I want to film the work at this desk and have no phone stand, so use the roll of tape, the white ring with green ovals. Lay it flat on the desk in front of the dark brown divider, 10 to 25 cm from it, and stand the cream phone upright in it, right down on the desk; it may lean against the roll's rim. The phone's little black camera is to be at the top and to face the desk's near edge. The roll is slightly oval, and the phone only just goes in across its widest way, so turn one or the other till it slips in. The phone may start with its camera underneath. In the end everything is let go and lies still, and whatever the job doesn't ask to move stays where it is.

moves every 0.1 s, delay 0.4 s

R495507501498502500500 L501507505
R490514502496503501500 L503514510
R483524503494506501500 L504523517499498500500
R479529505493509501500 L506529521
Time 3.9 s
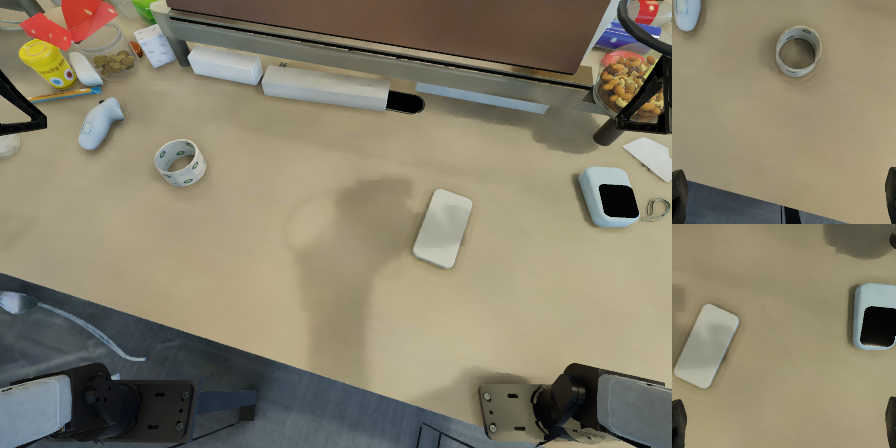C564 R586567311497590543600502504098 L410564309502588547600498500098

R478531504493511501500 L506532522498497500500
R479532505493512501500 L506534522497496500500
R479533505492513501500 L506534523497496501500
R478534505491513501500 L505535524498496501500
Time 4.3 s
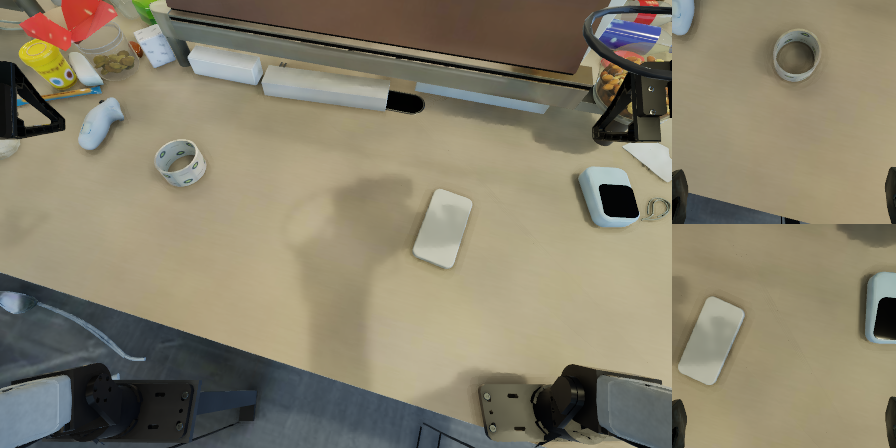C564 R582572311496592538600503502098 L411569313503588548600498499098

R485525504494511501500 L503526517498496500500
R484524505494511501500 L503526516498496500500
R481526505494511501500 L505527520499496501500
R476533506492512501500 L507534524498497501500
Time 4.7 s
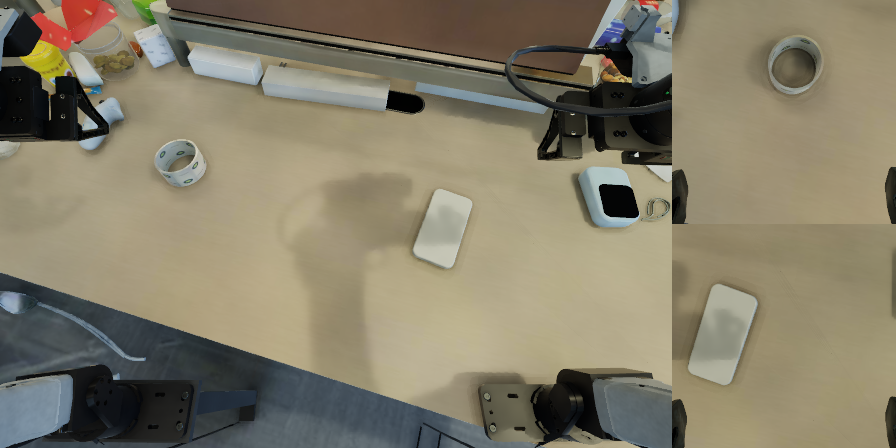C564 R573584312498596529600504494098 L414580321502589546600498500098

R483526504494510500500 L505528516497497500500
R483526504494510500500 L504527516497497500500
R480527505494510500500 L504527520499496501500
R476534505492511501500 L506534525499497501500
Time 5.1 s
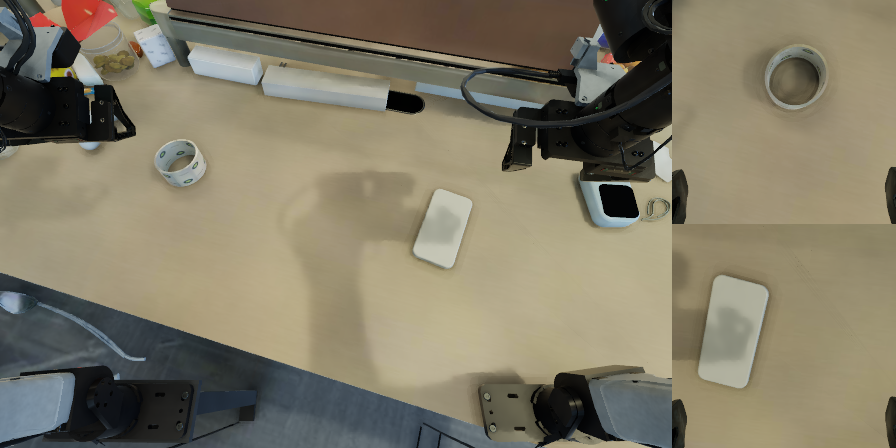C564 R567593313499598521599504484098 L415590328500589546600499502098

R482527503494509500500 L505529516497497500500
R482526503494510501500 L504528516497497500500
R480526504495509502500 L505527520499497501500
R478531504493509502500 L506530521499497501500
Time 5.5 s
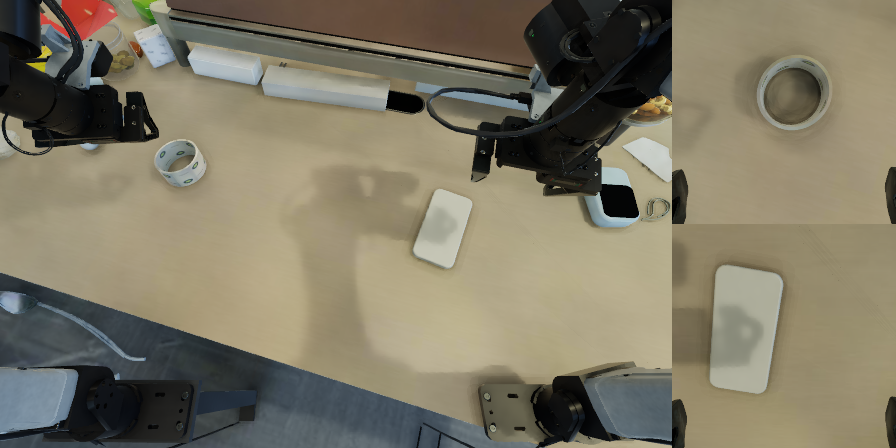C564 R560603314500599512597503476098 L417599336499590544600499504098

R481526501494507502500 L505525515498497501500
R485522500496506502500 L503519511499497501500
R488518500497504502500 L502513510
R489517500497503502500 L502511509
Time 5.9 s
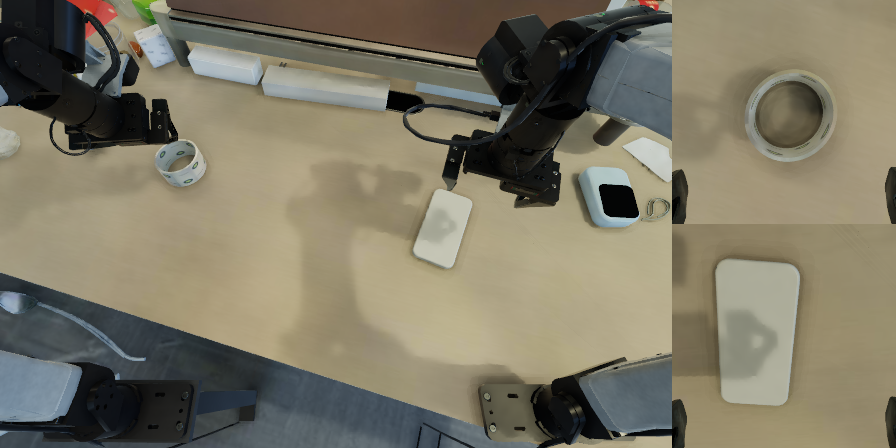C564 R555612315502600506594500467098 L418609342498591542600499506098

R490516499498502501500 L502511507
R491514499 L502510507
R492511499498501501500 L502508506
R494508499 L502506505
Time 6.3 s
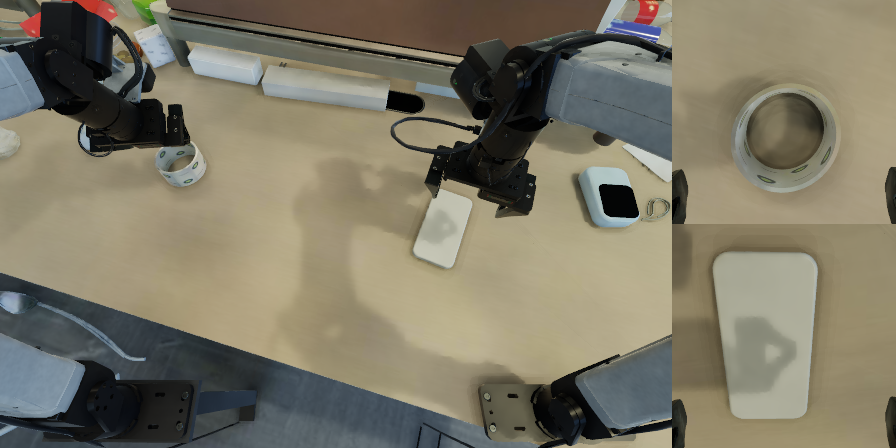C564 R552619316502600501592499462098 L419615346497591541600500507098

R494508500 L502503504
R494509500 L501501503
R495511499 L501501503
R495509498 L501501503
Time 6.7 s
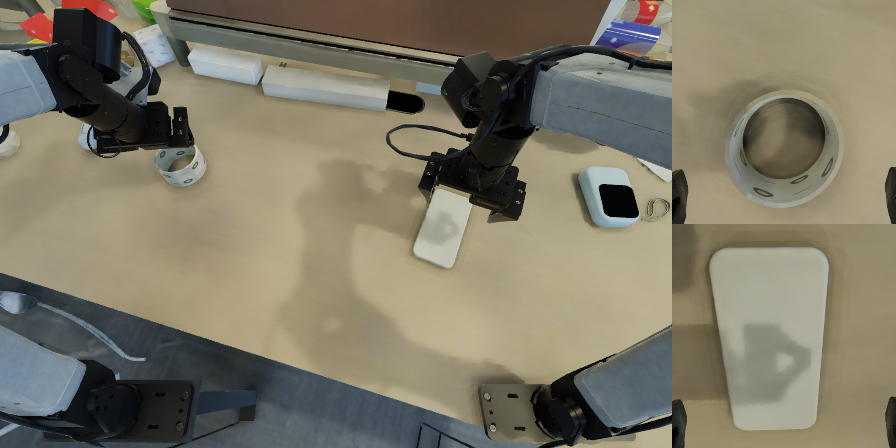C564 R551623316502600499592498460098 L419617347497591541600500507098

R495506499 L501501502
R495504499
R495503499
R495503499
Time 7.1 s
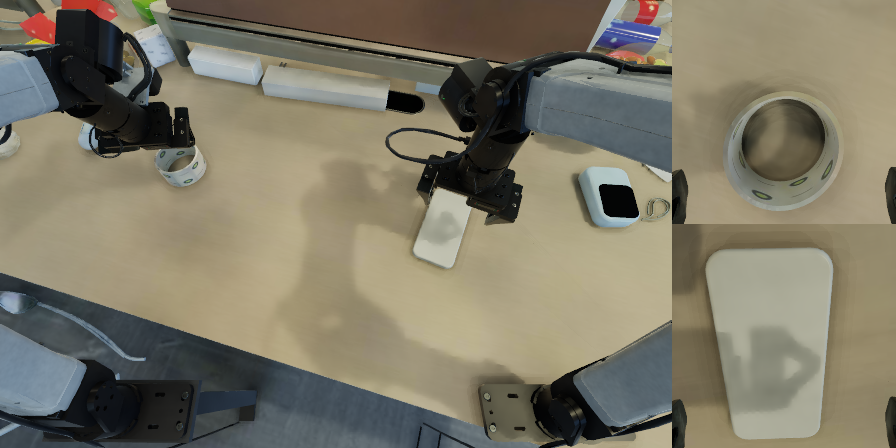C564 R550625316502600500591498459098 L419618347497591541600500508098

R495502500
R496502500
R497501500
hold
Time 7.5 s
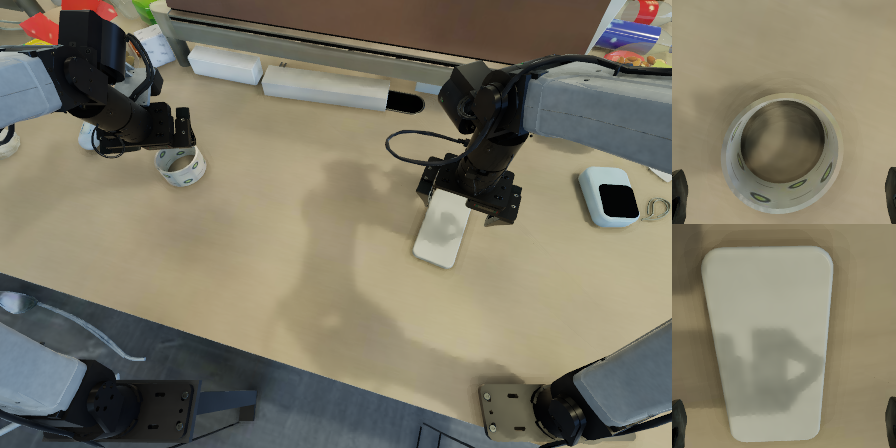C564 R550626316502600499591498459098 L420618348496591541600501508098

hold
hold
hold
R499505499 L500504502499500500500
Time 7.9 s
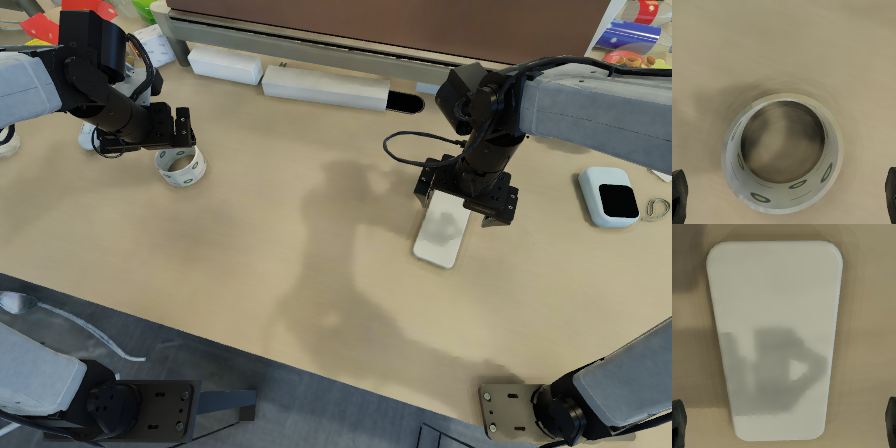C564 R549627315501600498592499460098 L420618348496591541600501508098

R498510499 L500509503
R499521496 L500518505
R499528494499501500500 L500524506
R501521493 L500522500
R501516494 L499525495496499500500
R500511498 L499523496
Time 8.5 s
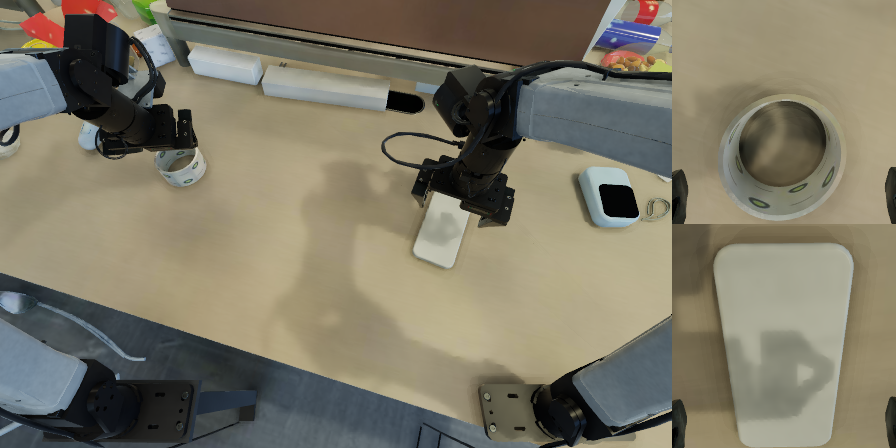C564 R549628316500600500592500460098 L420620348496591540600501508098

R501512498 L499522498
R501511497 L499521496
R501507497 L499516495
R501505498 L499513495
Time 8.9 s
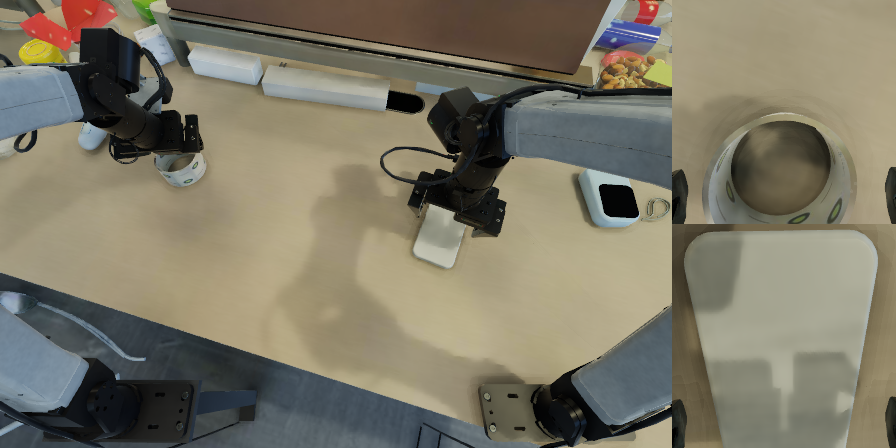C564 R548636315500600500591500459098 L420626351496591542600500509098

R501504498 L499513495
R501504498 L499514496
R501504497 L499515495
R501503498 L499514495
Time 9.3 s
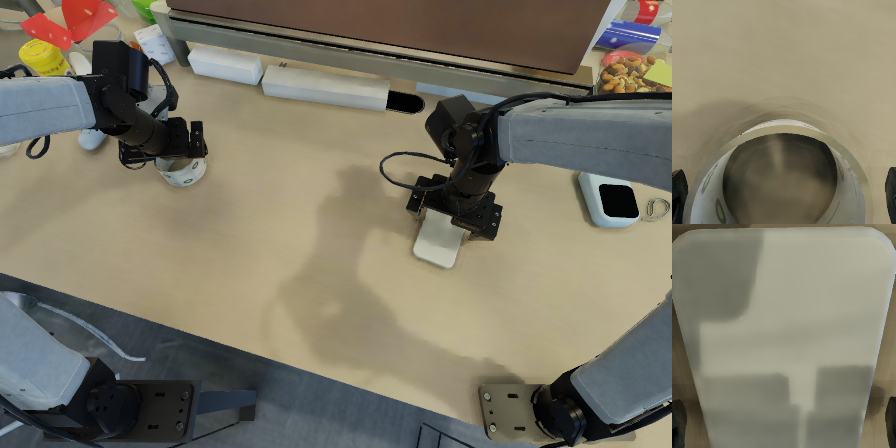C564 R548639315500600499591500459098 L420631352496591542600500509098

R501502498 L499511494
R501501498 L499509494
R501501498 L499507494
R501501498 L499507494
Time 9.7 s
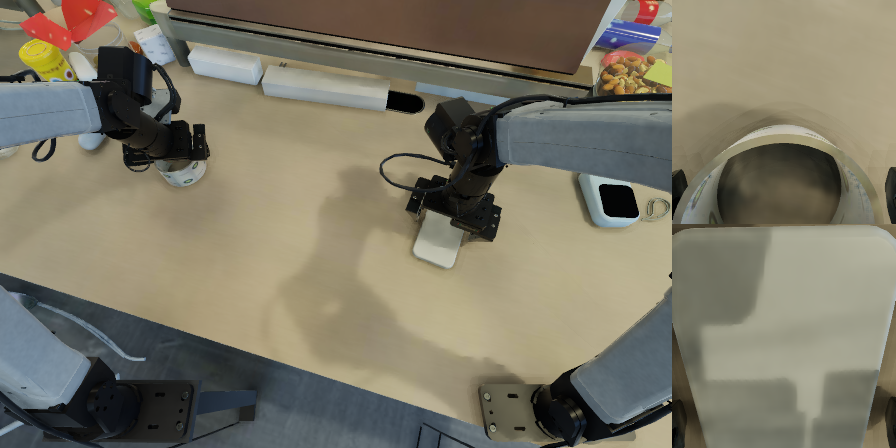C564 R548640315500600500591500459098 L420633353496591542600500509098

L499507494
L499506494
L499505495
L500502498
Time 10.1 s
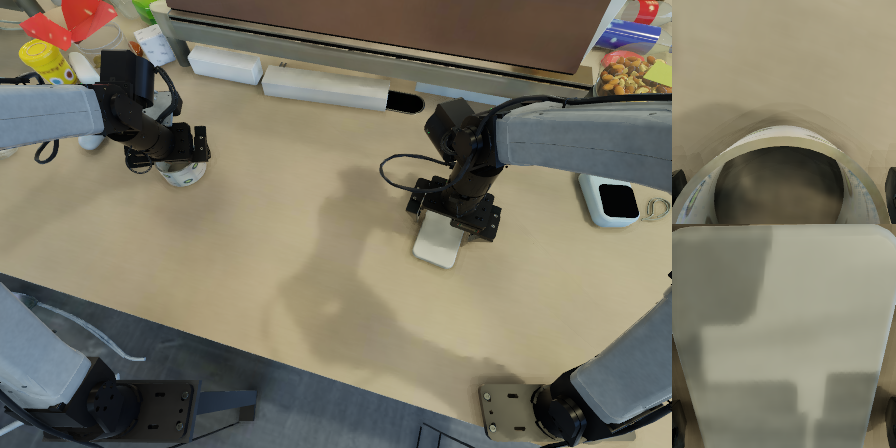C564 R548640315500600499591500459098 L420634353496591542600500509098

L500501499
hold
hold
R500501499500500500460 L500500500500500500460
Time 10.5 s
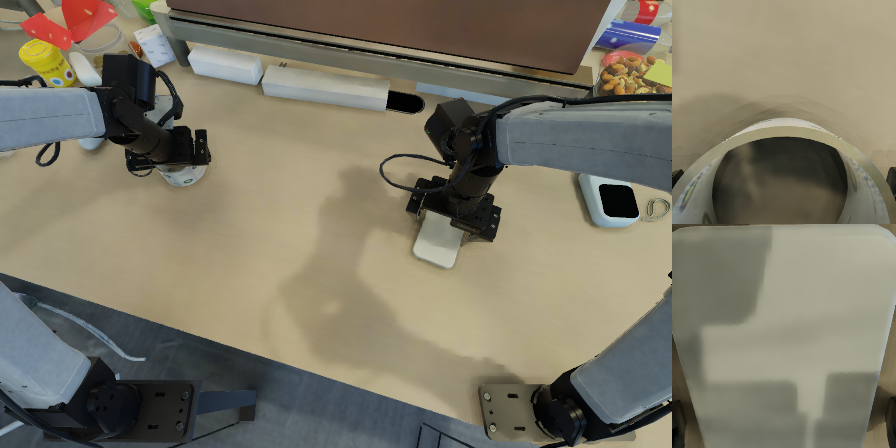C564 R548640315500600499591500459098 L420636352496591540600501509098

R500501499500499500460 L500500499500500500460
R502501498499500499460 L500500500500500499460
R503501498499500499460 L500500499500500499460
R503501499500500499460 L500500500500500499460
R502501499500500499460
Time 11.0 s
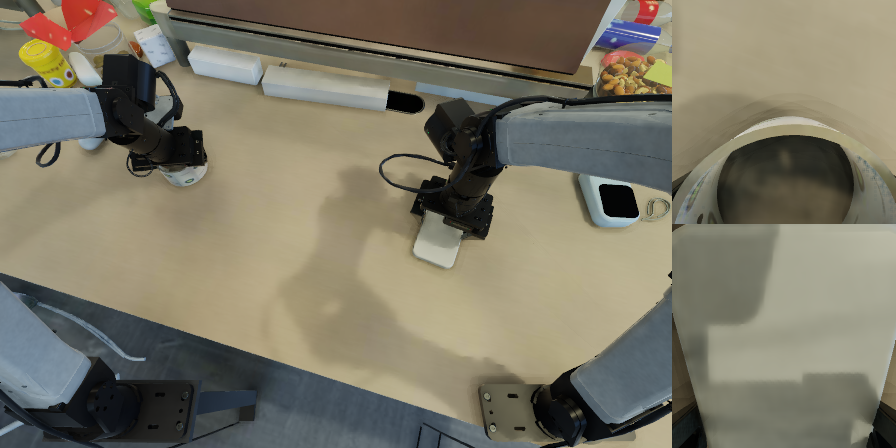C564 R547640315498600500591501459076 L419636352496591540600501509083

R503496499 L500496499
R503491499 L500491499
R501481500500498499490 L505482500500504500490
R499471503502497500490 L510473503501508500490
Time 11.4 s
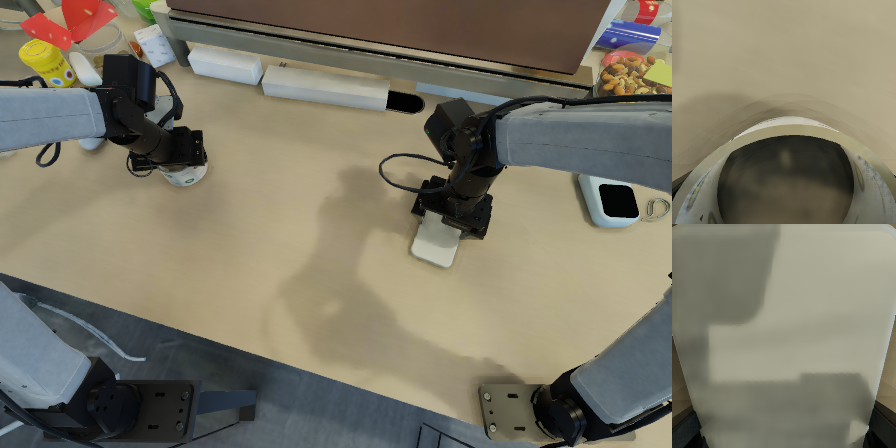C564 R547640315498600500591502459074 L419636352496591540600501509083

R492465510507492504490 L520466509503515500490
R484459520514487508490 L531460516505522499490
R476456525519482511490 L540457523507527498490
R471456525520479514490 L542458526509529498490
R470459523520477515490 L542466524508530498490
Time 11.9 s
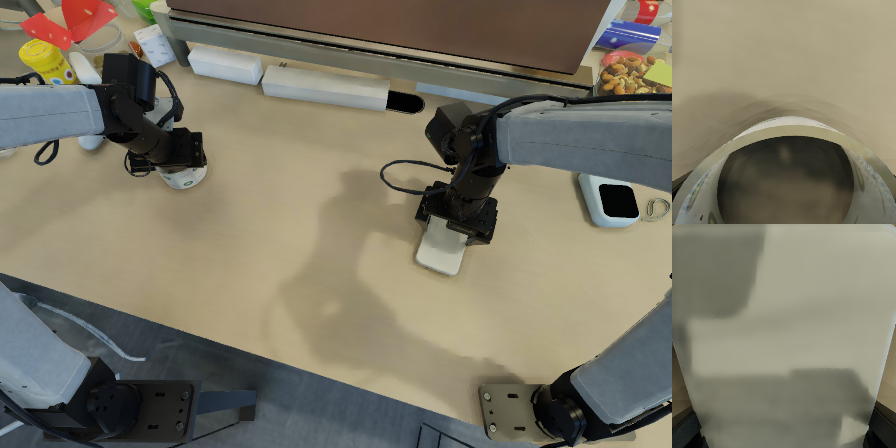C564 R549639311501600493591496460074 L420636350496593537600501509083

R470461519518476515490 L543475520505530498490
R471463515518475514490 L543484519504530498490
R470465513517474514490 L544489518504531498490
R470465512517474514490 L543492518504531498490
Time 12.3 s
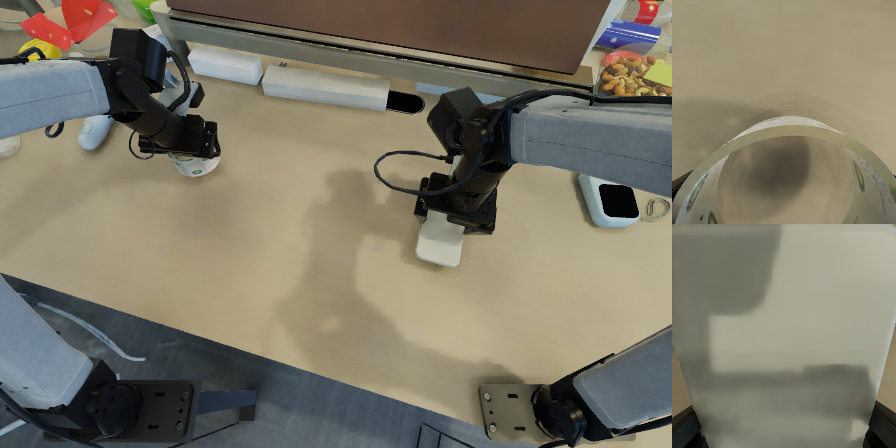C564 R545632314495600504596506474074 L431628353506593536599500484083

R470464511518474515490 L544494518505531498490
R470463510518474515490 L544497518505531497490
R469462510518473515490 L544500517504531497490
R468462510518473515490 L539504515504528497490
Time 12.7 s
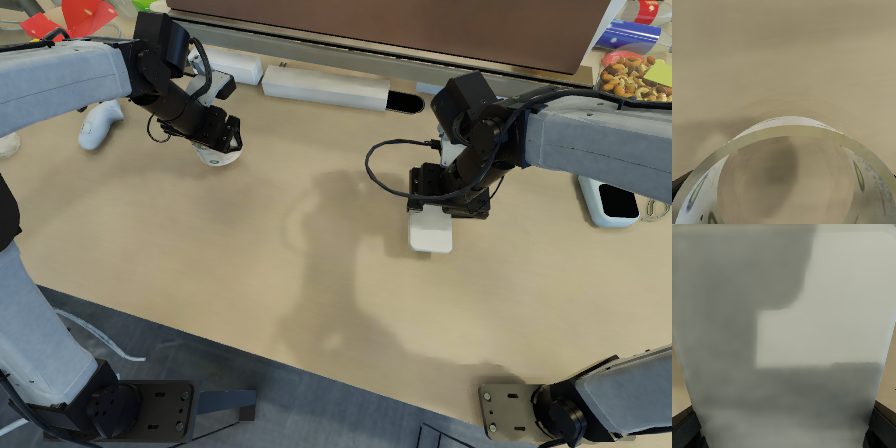C564 R539627317482597514598519497074 L443627357517593533590499457083

R468463509518473516490 L535507514505525497490
R468462509519473516490 L525508510505518497490
R468461508519473516490 L517508509505513497490
R469461508519473516490 L512503509505508497490
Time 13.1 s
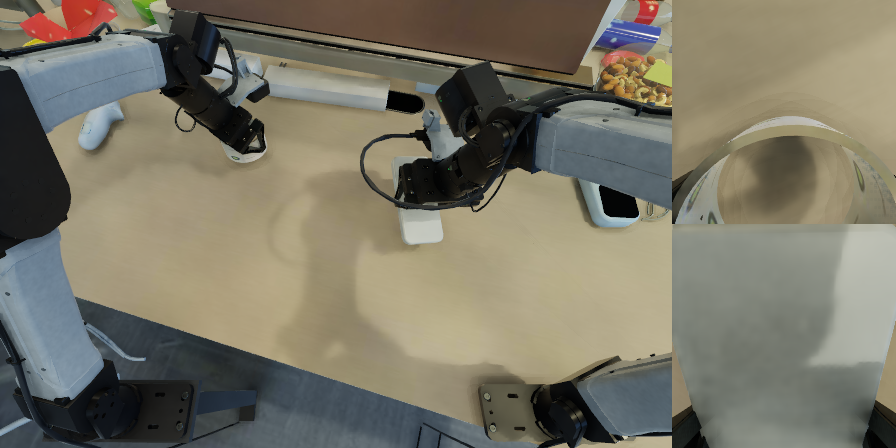C564 R532622320467592520593528522074 L455631361526593526575498434083

R470461508519473517490 L509505505503506498490
R470462508519473517490 L508504502501504498490
R470464508518473517490 L507505501500504498490
R470466509518473517490 L507505500500504498516
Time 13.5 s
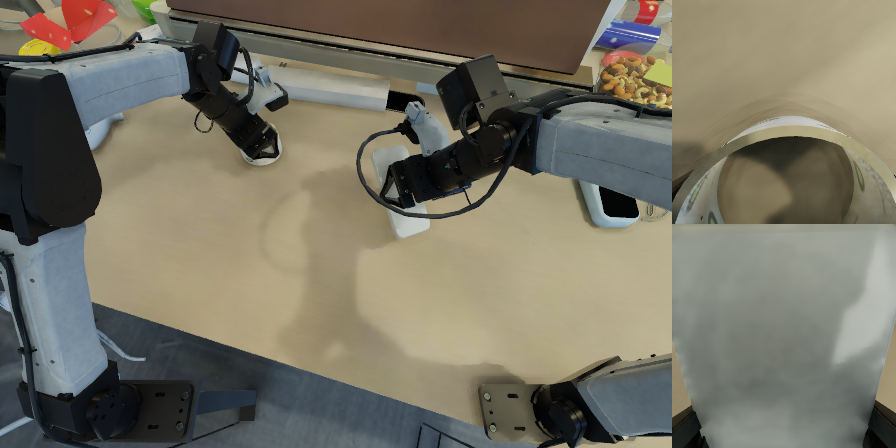C564 R526620322455586521584533543074 L460636363530592523564498423083

R470467511518473517490 L507505500500504498516
R470464513519473518490 L507505500500503498514
R469459516521473519490 L506501500500503498500
R469457517522473520490 L505494501500503498500
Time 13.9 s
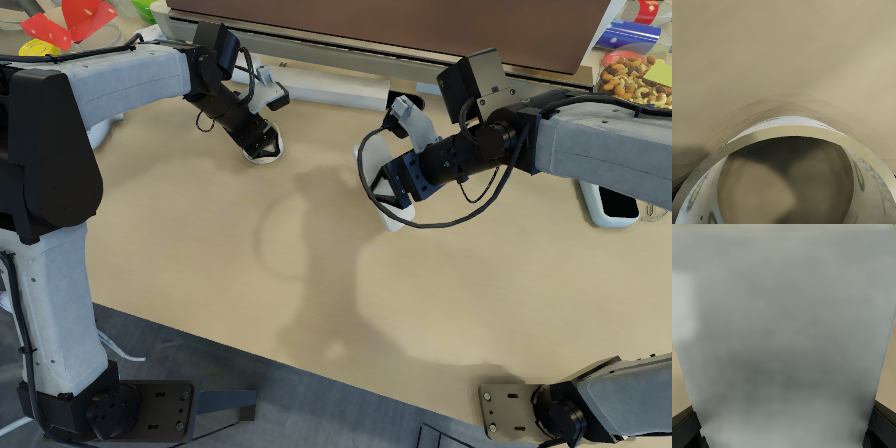C564 R518615322438577518564535568074 L461636364531592525563500422083

R469458516522473520490 L504490501
R470459514521474520490 L503475503
R471460513521474520490 L502459506
R478461511518480517490 L503462509505500499500
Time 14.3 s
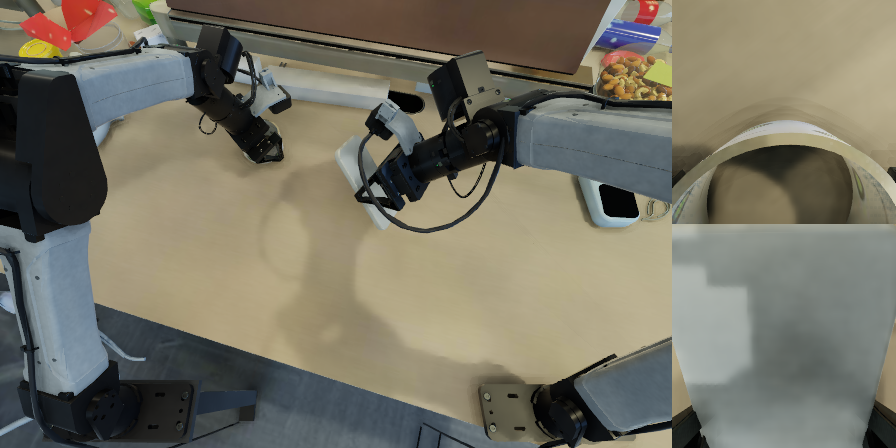C564 R511615323427568509543534584074 L462638364532592524561499421097

R479461510517481517490 L504456504507501497500
R479462510517480517490 L503448496508502496500
R479464510515481516490 L503441494509502495500
R480465508515481516490 L504439484512504493500
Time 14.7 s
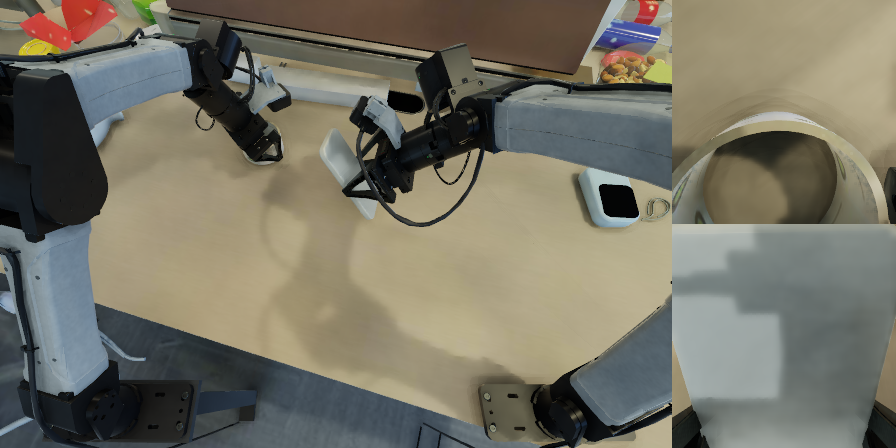C564 R504613326419559500520527594074 L462634362533593519560495420097

R480464508516482517490 L505447473512506491500
R479464508516481517490 L505454466512507490500
R483465506513485515490 L505464475509506492500
R482465505514484516490 L505464474509506492500
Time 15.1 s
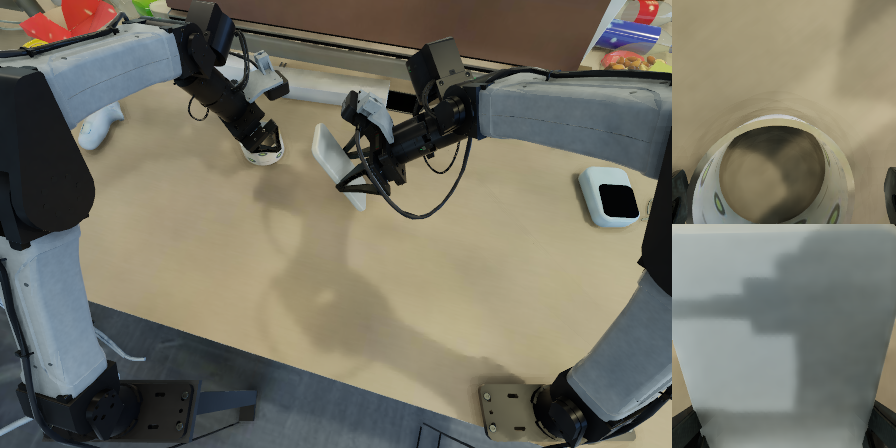C564 R501612327416553493505521598074 L462628362535591522559497419097

R480465504514483516490 L506464471510507490500
R478465506515482517490 L506461463511508489500
R481467505514485517490 L506463472511507491500
R482466505514486517490 L505463471511507491500
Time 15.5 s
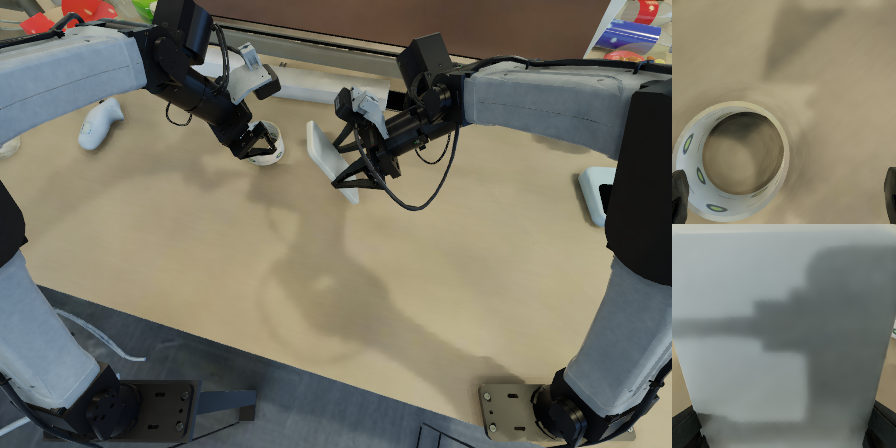C564 R497611329414549485490513599074 L464616352544585529554500416097

R483466504512486516490 L506466467511507490500
R481466505513485517490 L505465463511507489500
R483467504513487517490 L505466470510506490500
R485468504511490516490 L505470474509506492500
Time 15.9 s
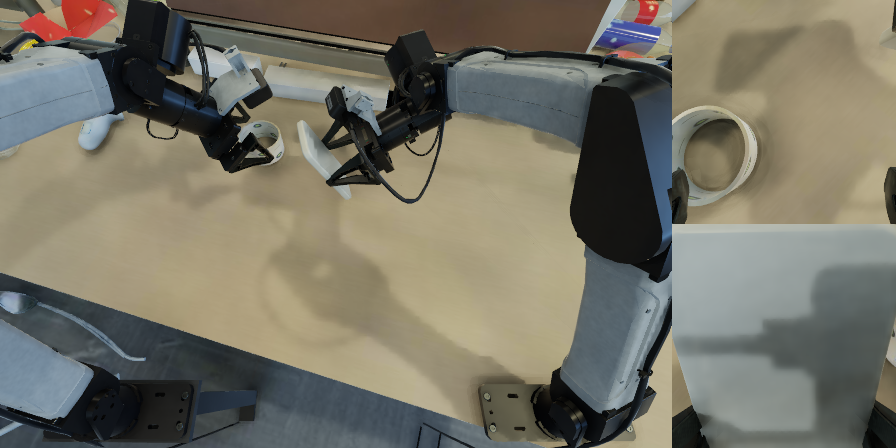C564 R494611330414545477478506597074 L465609343553578533549503413097

R488467503509492514490 L504475477508506493500
R489467503508493513490 L504478478507505494500
R489468503507494513490 L504478481507504494500
R489469503506495513490 L503480484506503495500
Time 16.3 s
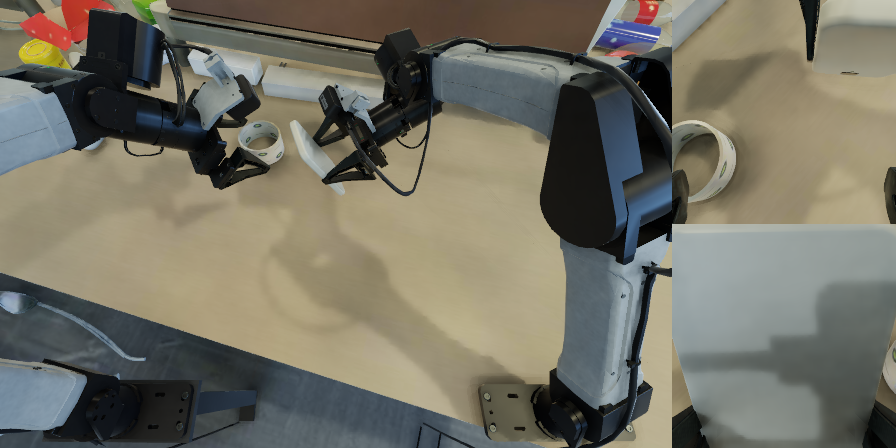C564 R491610330414542471467499595074 L467602333562570536544507410097

R490470503505496512490 L502482486505503495500
R490470503504496512490 L501484488505502496500
R490470503504496512490 L501484489505502496500
R491470503504496512490 L501484489505502497500
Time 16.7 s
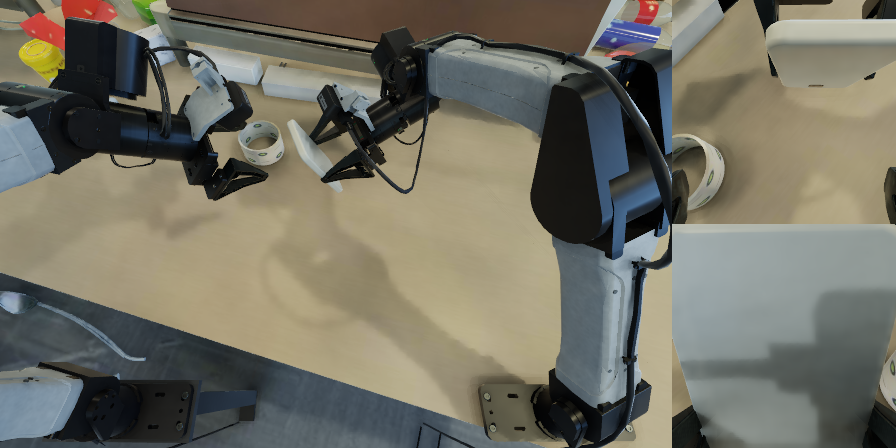C564 R491609331415542469464496593074 L468599328566565537541510409097

R493473501503497510490 L501484489505502497500
R495481499501498508490 L501486491505502497500
R497489498500499505490 L500488493504501497500
R499493499 L500489495503501498500
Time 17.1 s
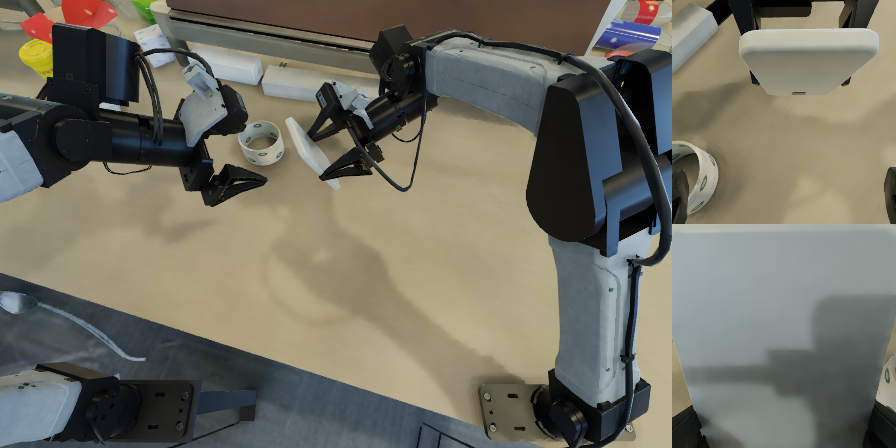C564 R490609331414540468462493592074 L468597325569562537539510409097

R500495500 L500489496503501499500
R500496500 L499489497503500499500
R500497501 L499489497503500499500
R500498501 L499491497
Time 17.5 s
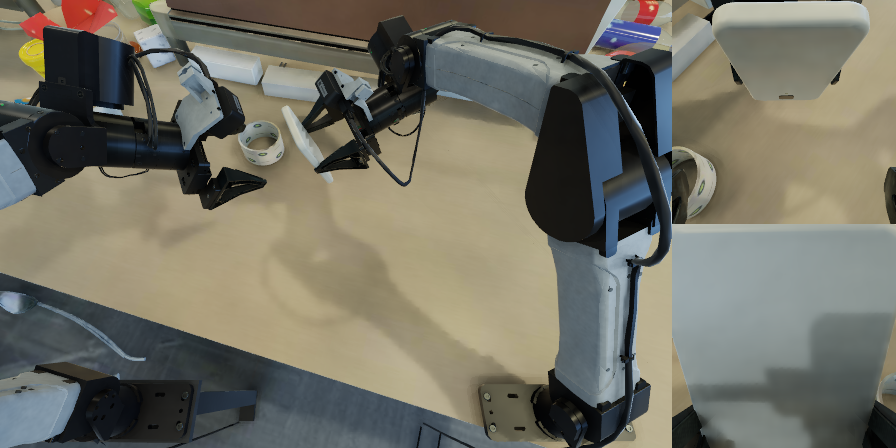C564 R488603331412534466461489591074 L469595323571560537538511408097

R500498501 L500495498
R500498500
R501498500
R501498500
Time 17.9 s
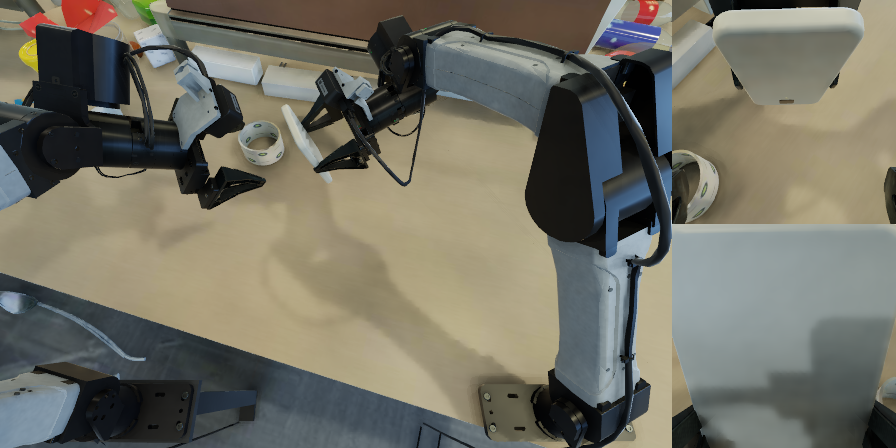C564 R488603331412533466461489591074 L469593323572559538537513408097

hold
hold
hold
hold
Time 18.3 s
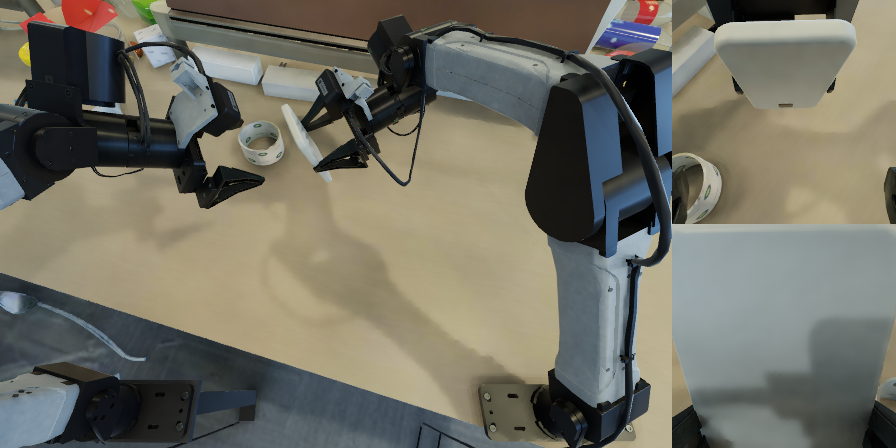C564 R488603331412533466461488591074 L469592323572558538537514408097

hold
hold
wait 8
R500501500490504496490
R500501500480507493490
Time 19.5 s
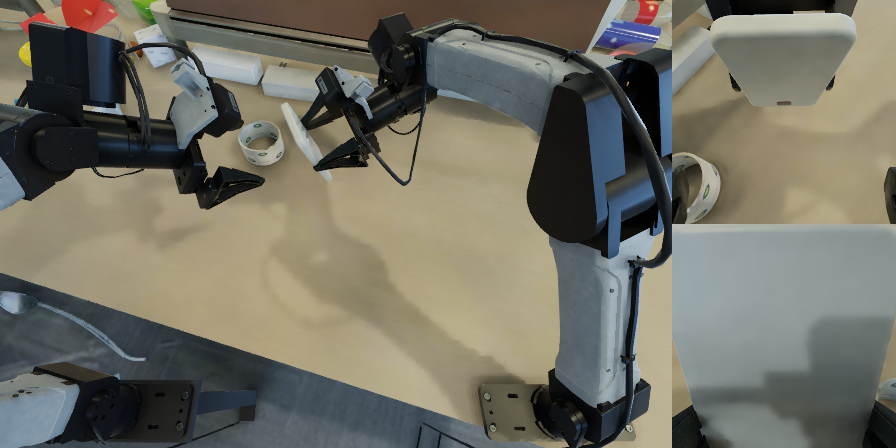C564 R488602331412533467461488591074 L469592322572558538537514408097

R500501499461514487490
R500500500448519482490
R500501499437523478490
R500500500432525477490
R500500500430526476490
R500500500429526476490
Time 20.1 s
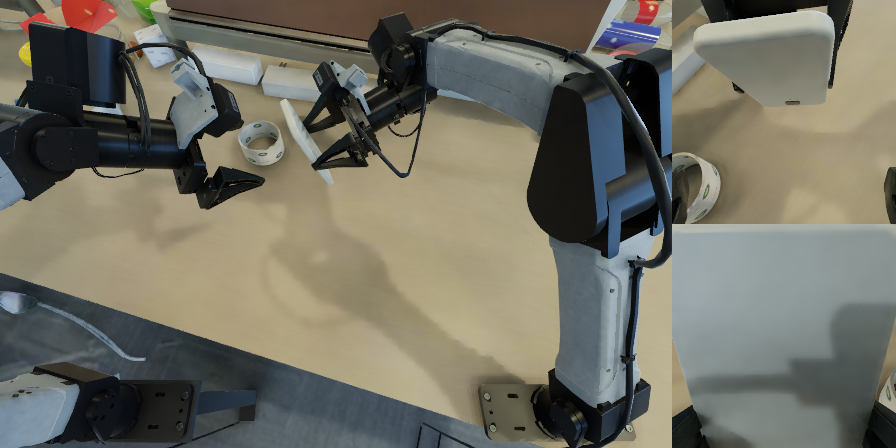C564 R488602331412533467469511594074 L469592322572558538537514408097

R500500500428526476490
R500500500428526476490
R500500500428526476490
R500500500429526476490
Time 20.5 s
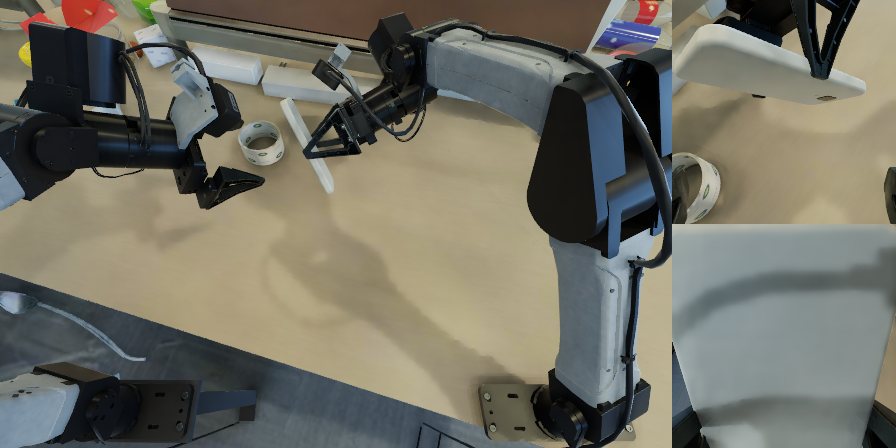C564 R488603332411533467500570571074 L469592322572558538537514408097

R499500500429526476490
R499500500428526476490
R500500501428526476490
R499500501429526476490
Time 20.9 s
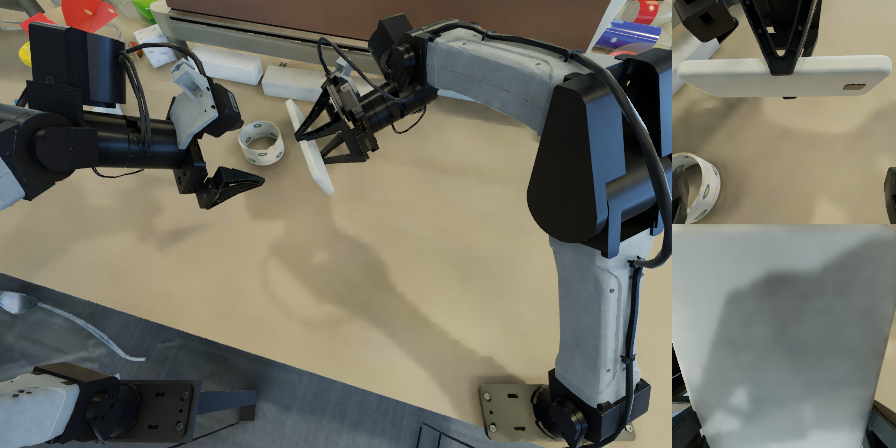C564 R488603331411533468533594506074 L469592322572558538537514408097

R499500501439523479490
R499500501449519483490
R499500501467512489490
R499500501481507494490
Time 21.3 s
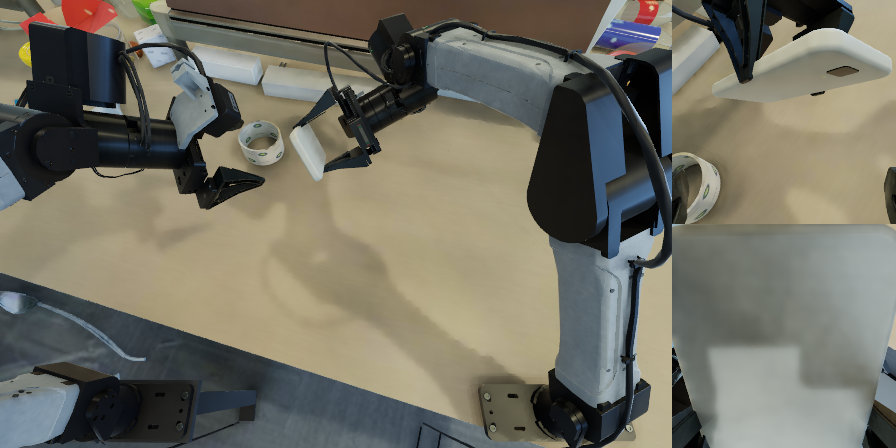C564 R488603331411533469546570445074 L469592322572558538537514408097

R499500501491503497490
R500500501496502499490
hold
hold
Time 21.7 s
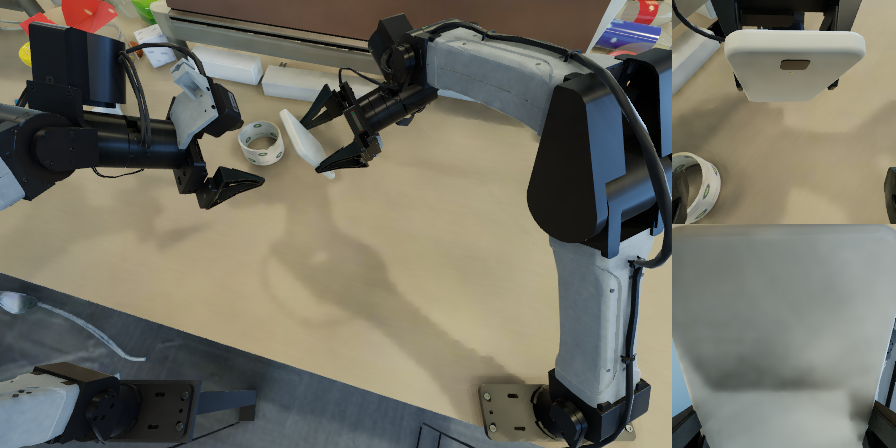C564 R488603331411534469539518410074 L469592322572558538537514408097

hold
hold
L504500502
L508500503500500499500
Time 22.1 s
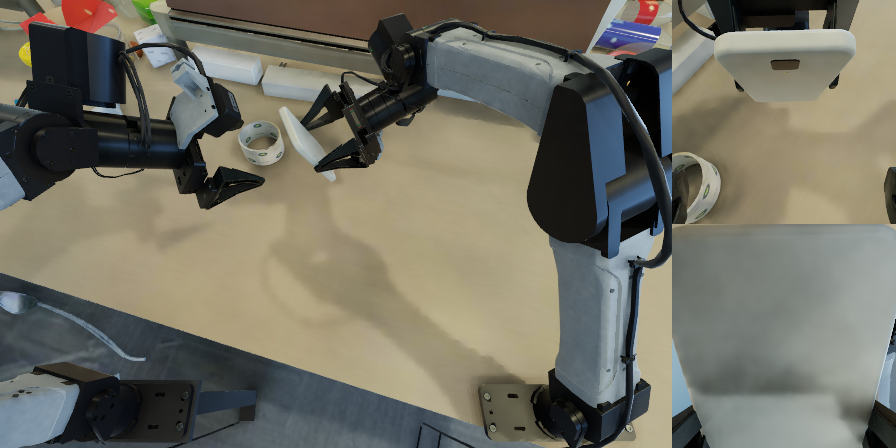C564 R488603331411534469537512408074 L469593322572558538537514408097

L518500507500500498500
L526500512500500497500
L529503514
L526502516499498498500
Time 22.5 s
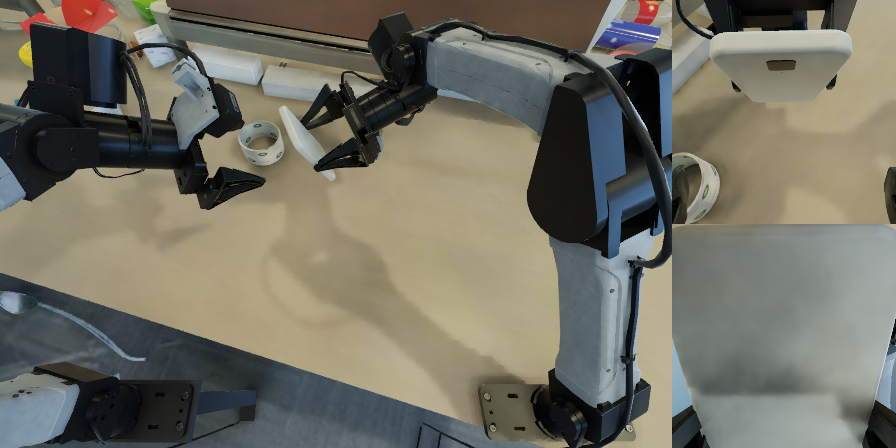C564 R488603331411534469537513408074 L469592322572558538537514408097

L523495518501498497500
L515491517502498497500
L513491516501498498500
L513491515502498498500
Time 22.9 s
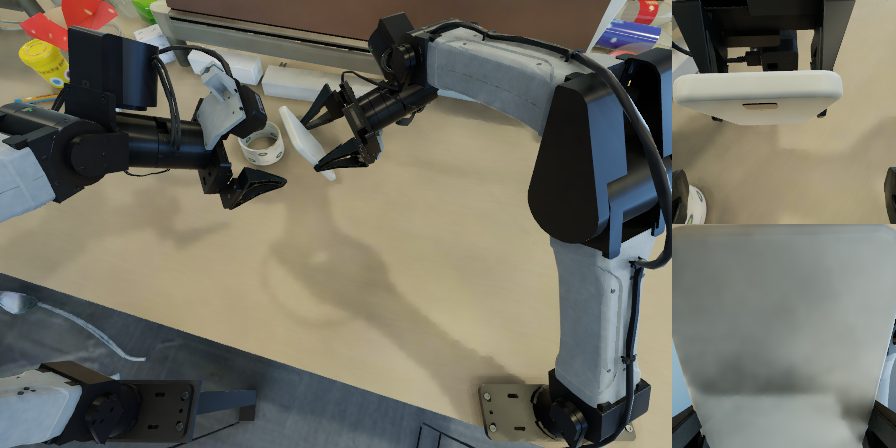C564 R488603331411534469537513408074 L476594323574557536535513407097

L515491515503499498500
L513492514502499498500
L512492514
L511492514502499498500
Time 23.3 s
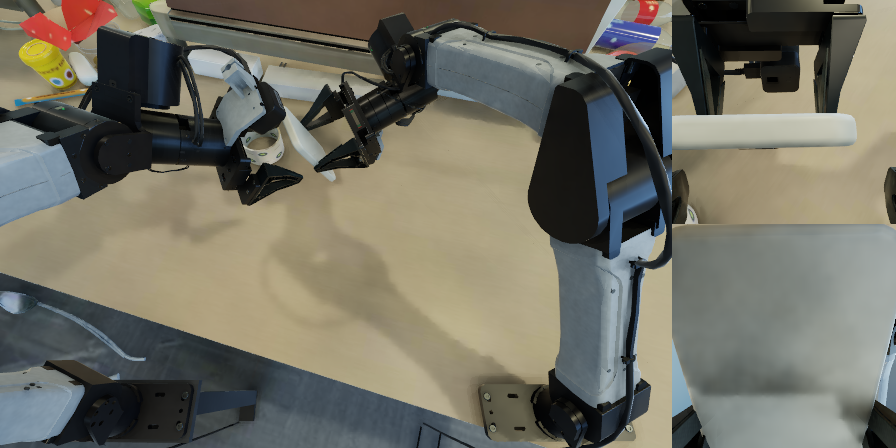C564 R488603331411534469537512408074 L482595325574556536537511408097

L511491514503499498500
L511492513503499498500
L508492512503499499500
L506492512
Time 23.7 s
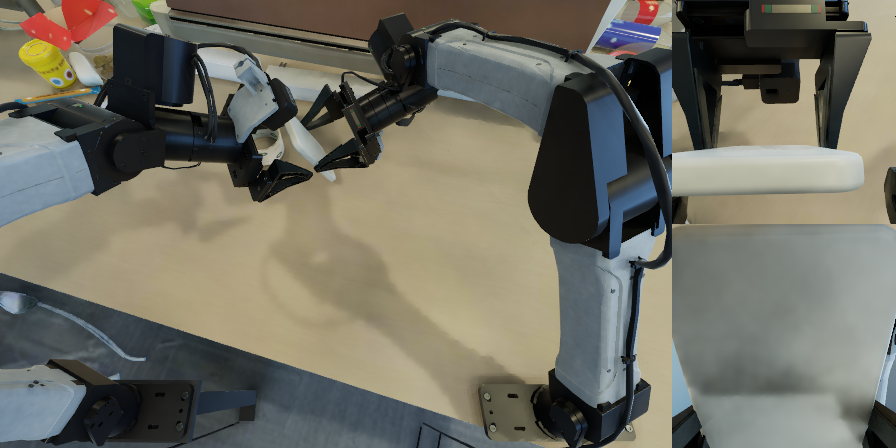C564 R488603331411534469537512408074 L485595326575556536537510408097

L505491512503500499500
L505492511
L504493510
L504493510
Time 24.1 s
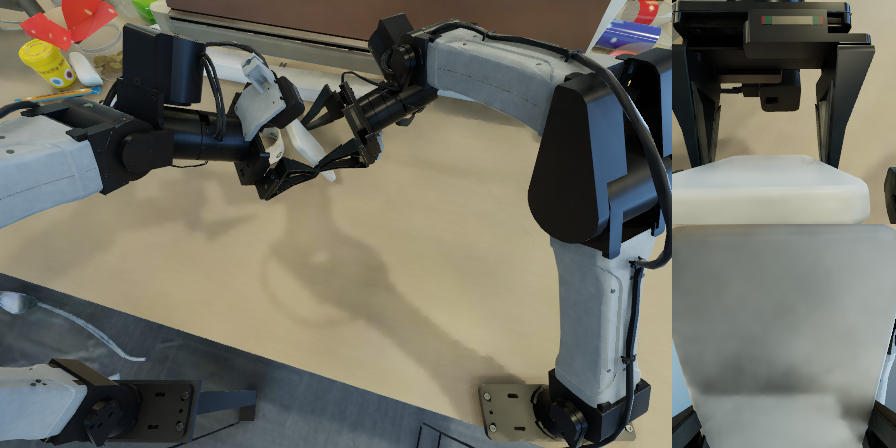C564 R488603331411534469537513408074 L487595327575555537537511408097

L503494507
L502496505
L501497503
hold
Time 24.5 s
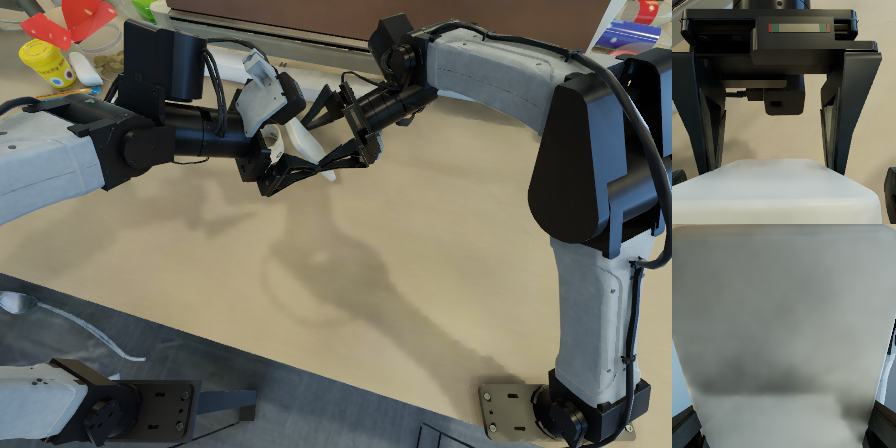C564 R488603331411534469537513408074 L487594328575555537537511408097

hold
L500500500500500500460
L500500500500500500460
L500500500500500500460
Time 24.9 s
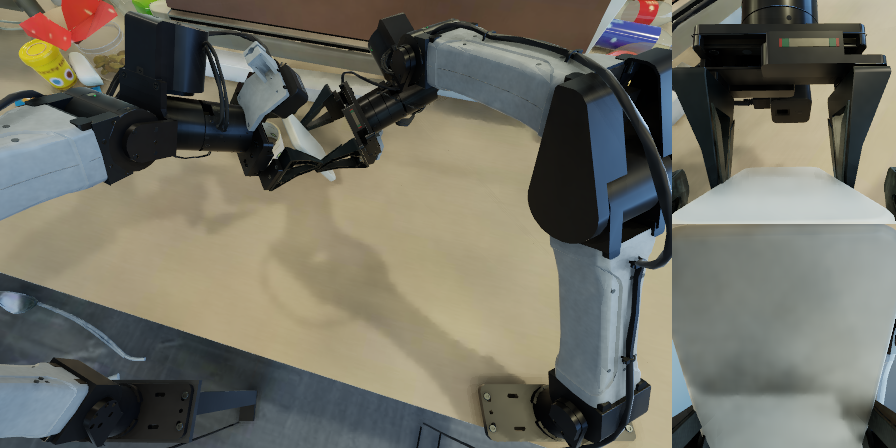C564 R488603331411534469537513408074 L488593330575554538538512408097

L500500499500500500460
L500500499500500500460
L500500499500500500460
hold
